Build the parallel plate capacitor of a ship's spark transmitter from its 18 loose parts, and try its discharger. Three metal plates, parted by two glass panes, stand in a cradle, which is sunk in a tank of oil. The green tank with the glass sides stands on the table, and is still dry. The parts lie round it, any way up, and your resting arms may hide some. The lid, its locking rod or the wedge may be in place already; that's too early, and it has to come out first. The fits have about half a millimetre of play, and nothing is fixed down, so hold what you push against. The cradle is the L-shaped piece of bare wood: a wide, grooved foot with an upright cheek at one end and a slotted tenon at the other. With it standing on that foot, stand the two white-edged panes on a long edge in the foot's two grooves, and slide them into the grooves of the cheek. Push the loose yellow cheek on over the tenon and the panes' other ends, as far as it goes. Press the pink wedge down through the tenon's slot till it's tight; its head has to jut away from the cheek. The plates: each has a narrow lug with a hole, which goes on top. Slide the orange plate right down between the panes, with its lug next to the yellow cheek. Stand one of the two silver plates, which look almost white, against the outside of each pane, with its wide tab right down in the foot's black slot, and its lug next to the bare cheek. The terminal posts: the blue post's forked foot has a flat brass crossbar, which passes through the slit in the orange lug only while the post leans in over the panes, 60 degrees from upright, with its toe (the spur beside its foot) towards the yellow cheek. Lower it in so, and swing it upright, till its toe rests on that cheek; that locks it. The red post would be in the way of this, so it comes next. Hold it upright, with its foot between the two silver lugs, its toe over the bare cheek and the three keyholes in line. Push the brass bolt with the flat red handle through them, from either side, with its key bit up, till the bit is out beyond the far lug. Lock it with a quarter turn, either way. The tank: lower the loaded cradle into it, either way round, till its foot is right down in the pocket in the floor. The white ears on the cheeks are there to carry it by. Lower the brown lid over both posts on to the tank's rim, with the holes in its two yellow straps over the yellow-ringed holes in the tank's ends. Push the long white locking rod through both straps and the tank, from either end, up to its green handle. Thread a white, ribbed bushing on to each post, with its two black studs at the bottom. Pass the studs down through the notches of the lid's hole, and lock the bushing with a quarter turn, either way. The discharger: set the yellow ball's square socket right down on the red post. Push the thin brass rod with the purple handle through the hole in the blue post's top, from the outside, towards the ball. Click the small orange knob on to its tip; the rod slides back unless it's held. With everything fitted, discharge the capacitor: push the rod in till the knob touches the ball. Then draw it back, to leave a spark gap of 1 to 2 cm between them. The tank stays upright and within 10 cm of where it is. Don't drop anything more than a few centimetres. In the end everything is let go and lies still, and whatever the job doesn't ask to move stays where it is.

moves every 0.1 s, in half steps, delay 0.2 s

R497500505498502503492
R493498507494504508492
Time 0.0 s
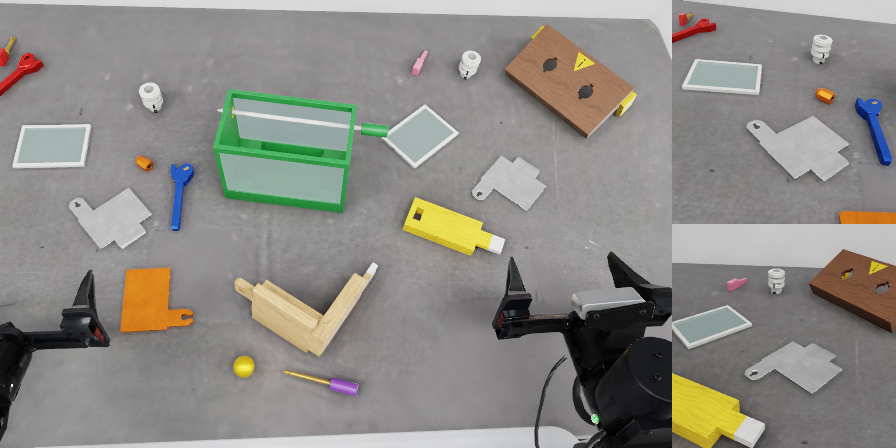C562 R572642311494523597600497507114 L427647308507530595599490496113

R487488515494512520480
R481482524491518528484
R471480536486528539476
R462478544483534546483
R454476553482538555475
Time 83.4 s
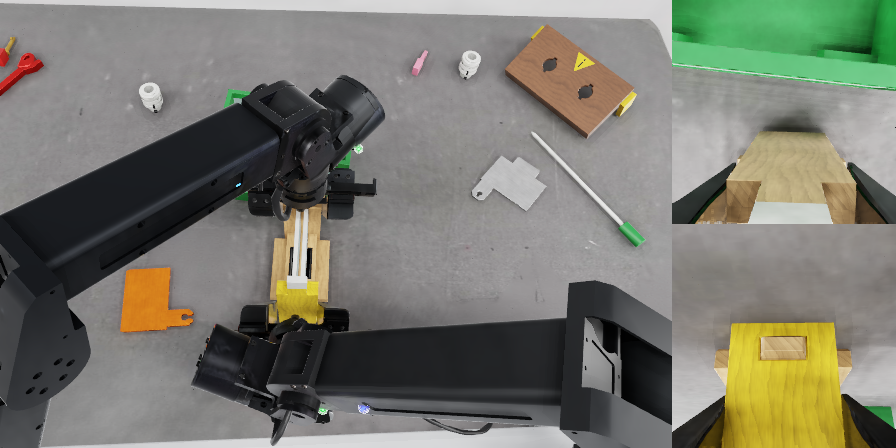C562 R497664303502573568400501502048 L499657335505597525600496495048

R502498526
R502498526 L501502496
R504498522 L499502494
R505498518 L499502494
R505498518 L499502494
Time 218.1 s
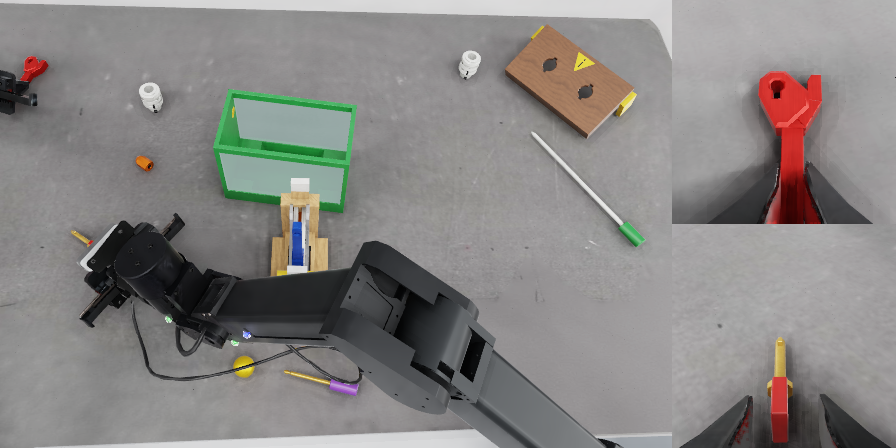C562 R431669325424541551556500583015 L388675399527567569594497466010

R499504497501498498495
R499502497501498498495
R499502497501500498495
hold
hold
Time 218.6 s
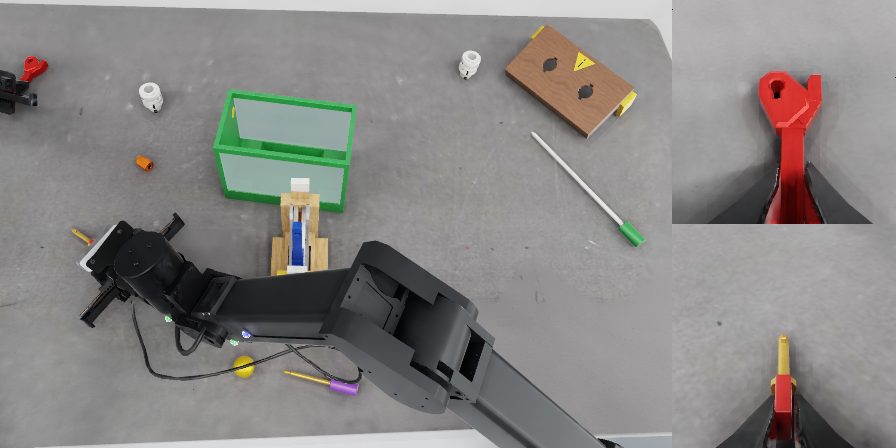C562 R431670325424541551556500583007 L388675399527567569594497466010

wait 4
R500494500 L501492498
R500486500 L501484498
R507458500 L508458496498496499491
R513432499500498500495 L515432496497494498491
R523394499502496504495 L532394493495492494491
R532376495501496506495 L547366491495492489491
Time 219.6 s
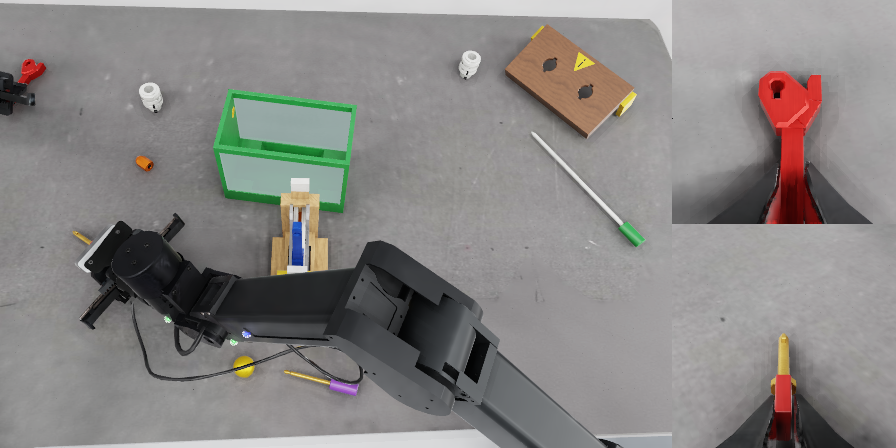C562 R432665324425543550555499583007 L388672396525571566595494470010

R542366495501494506495 L557352484492488487491
R547364491501494503495 L562354477487484484491
R553366490501494503495 L570370465482480480491
R552368487501494503495 L577384455479476478491
R556374490500492500495 L592412447472472474491
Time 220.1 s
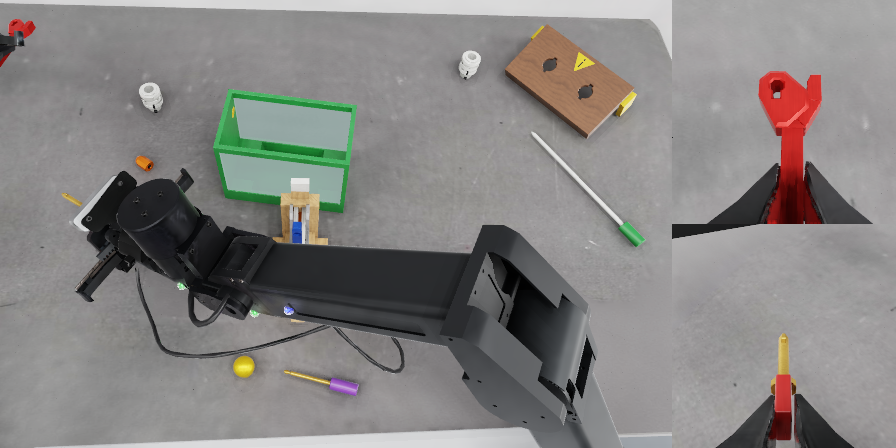C562 R442634323422540548552500585007 L399643391524577560597482484010

R558378489500492500495 L605432439468466469491
R576394492501488503495 L618454430463462465491
R591412495501484506495 L625464428460458466491
R609446493503478507495 L626468426459454465491
R624468495503474507495 L627470425460454463491
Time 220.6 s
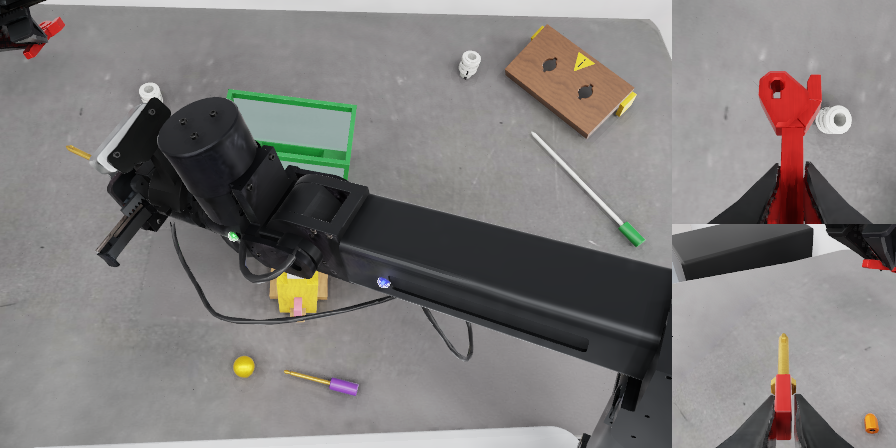C562 R458608321418539541545501589007 L423630376528587541590462521010

R631478493504470508495 L624468425460452463491
R633478489506468509495 L627468427460452463491
R631482486506466509495 L630470427458454462491
R631486483506466509495 L631470425459454460491
R619500482506468509495 L630470424459452460491
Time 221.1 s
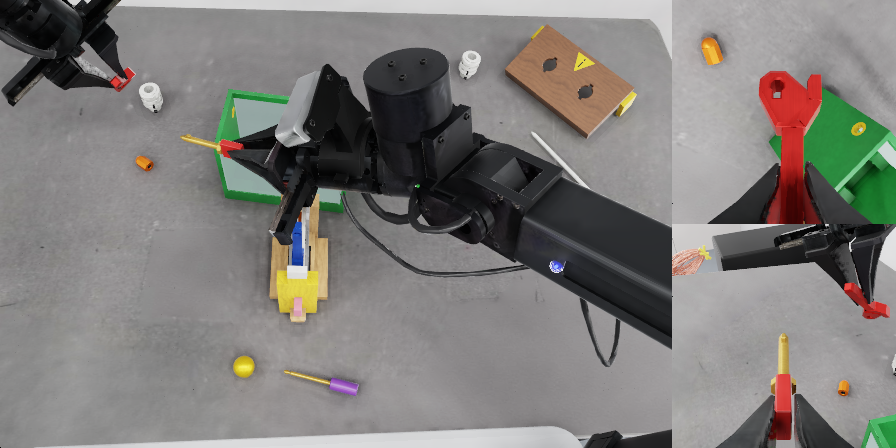C562 R491605322409534525527502596007 L452626358539590519563459566010

R606512483506470509495 L630468427459452460491
R581544492504474508495 L630474434461452461491
R559568499504478508495 L630482434461452461491
R538598509504484508495 L621496440463456462491
R525612513507486507495 L612504446467460463491
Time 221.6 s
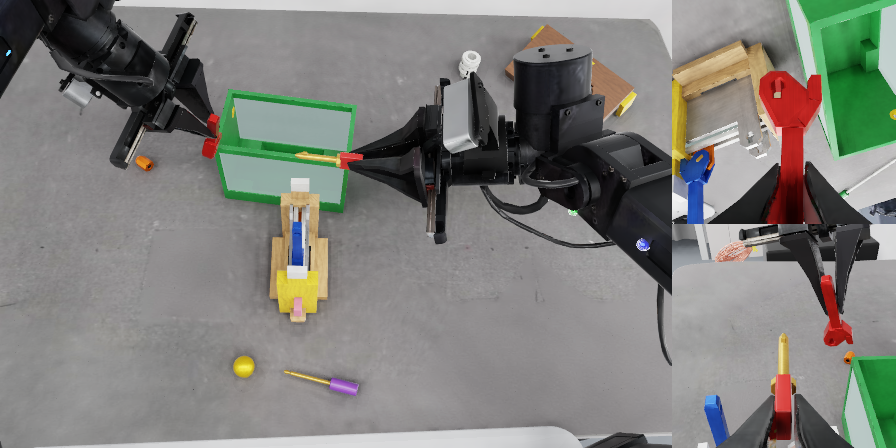C562 R515614324405530508509502600007 L480625340557582505523479595010

R516608516509488508495 L585508464476470471491
R513600516509490508495 L565504476484480477491
R504574512510490507495 L537498492494488484491
R499552509508492506495 L524492497501496488491
R493520503507494507495 L514484500504500491491
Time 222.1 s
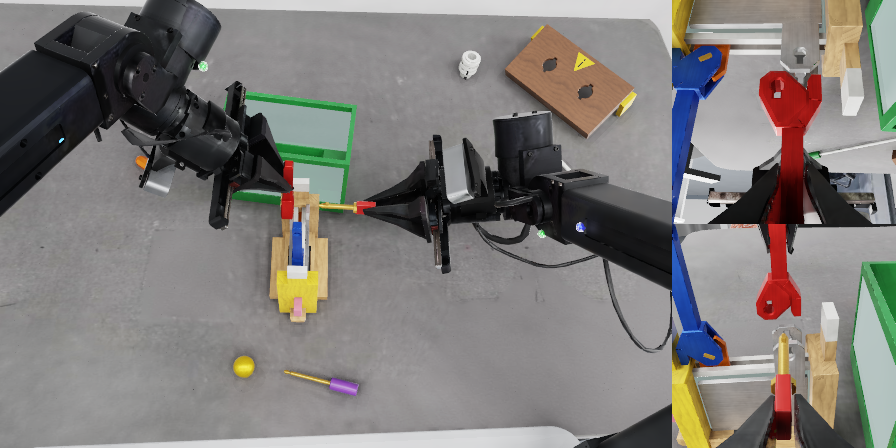C562 R520643328404527501502503600007 L496632330567574502499499600010

R491502499504496505495 L511480498506502492491
R494490498504498505495 L511480498506502492491
R498490496 L511480498506504492491
R499490497 L511480498506504492491
R498490496 L509480497506504492491
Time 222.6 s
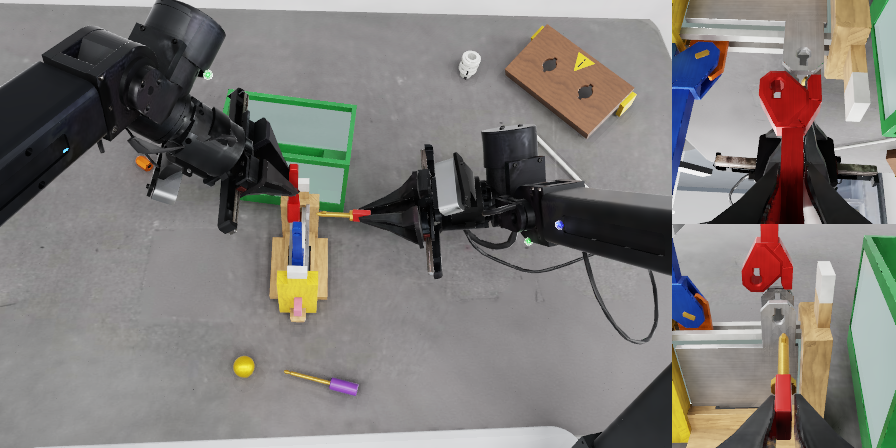C562 R519647329403526501501499600007 L496632331568573503497499600010

R498490496 L508484498503502495491
R501490496 L506492499
R501492496 L503496499
R499494497
hold
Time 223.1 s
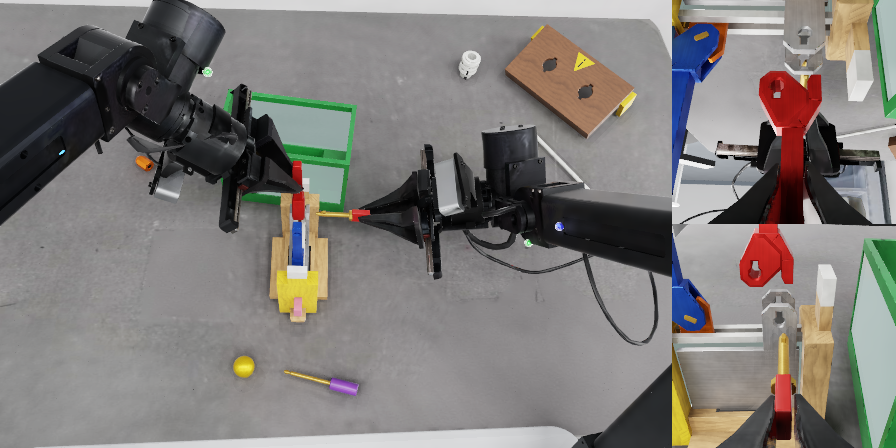C562 R519646329403525501500499600007 L498630330570571503498497600010

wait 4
R498500499 L501502503
R497500498498498499495 L500504507
R496498499 L499506512501500498491
R496498499 L499508516
L499508516
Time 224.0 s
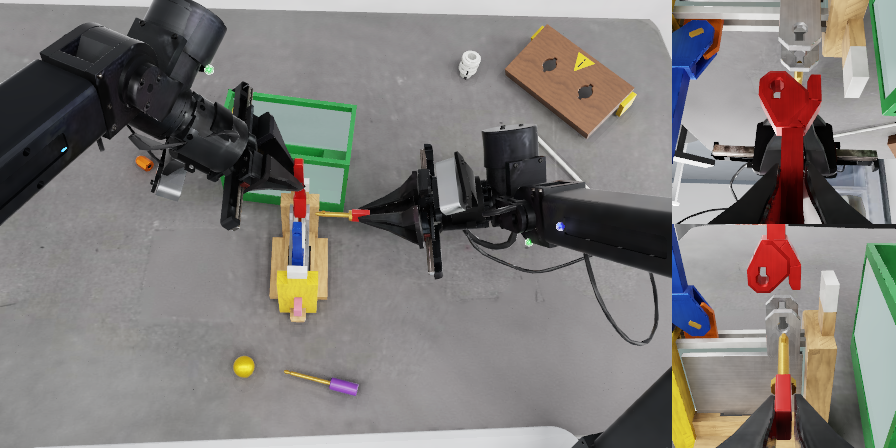C562 R519646328403525500500500600007 L498630331571571503498497600010

L499508512
L500508507
L501508506
L501512503
L499516502
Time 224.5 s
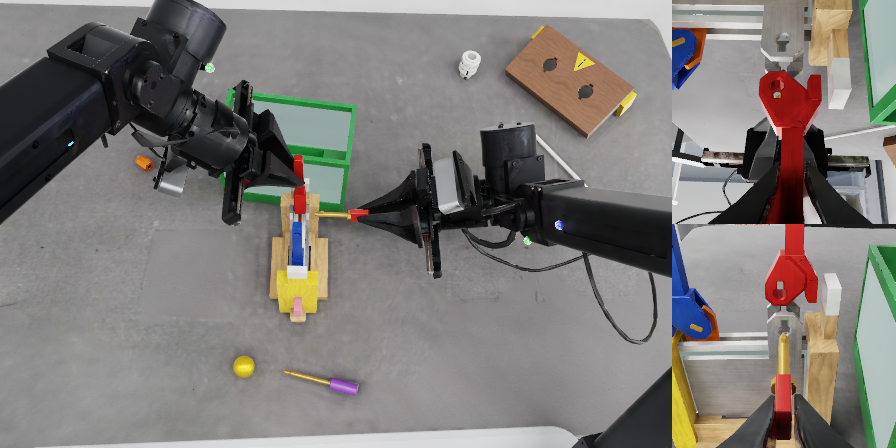C562 R518646328403525499499500600007 L498632333571570504498497600010

L499516502
L499516502
L499518502
L499518502
L501514503
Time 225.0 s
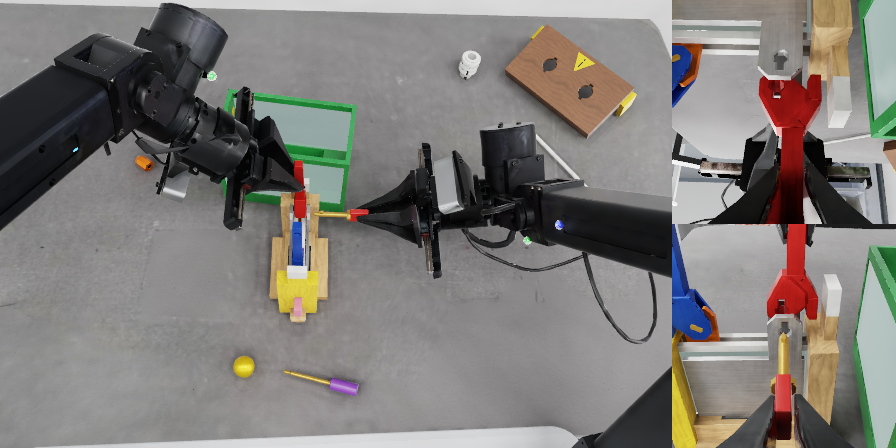C562 R518646328403525499499500600007 L498635333571570504498497600010

L501512503
L499508502
L499506502
L499504502
hold
